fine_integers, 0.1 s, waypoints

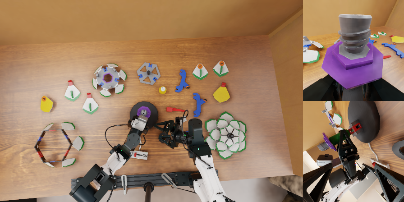R 246 -79 125, 24 87 -43, -59 -22 -78, 96. L 341 -7 87, 85 -41 -32, -43 -90 1, 30. Camera 271 -28 1115, 12 -2 -99, -4 -100 1
24592,-7891,12538,-18591,7889,1633,9623,34058,-661,8745,23044,-5068,16411,2982

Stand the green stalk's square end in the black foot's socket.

24611,-7956,12541,-18588,7893,1660,9623,34974,94,9168,23148,-4964,16810,2470
